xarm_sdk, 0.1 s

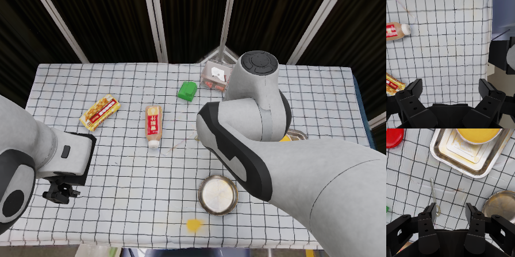R 517 -131 174, 0 1 -100, -95 -32 -1, 46. L 325 242 300, -2 -1 -100, -100 2 2, 85. Camera 232 -25 857, 37 1 -93, 6 -100 1
right.set_servo_cartesian([517.2, -131.3, 173.7, -179.7, 0.5, -71.6])
right.set_gripper_position(456)
left.set_servo_cartesian([324.9, 242.2, 299.9, 179.0, -0.3, -91.4])
left.set_gripper_position(850)

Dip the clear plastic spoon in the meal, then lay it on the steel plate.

right.set_servo_cartesian([546.3, -118.9, 138.9, -179.9, 0.0, -68.1])
right.set_gripper_position(387)
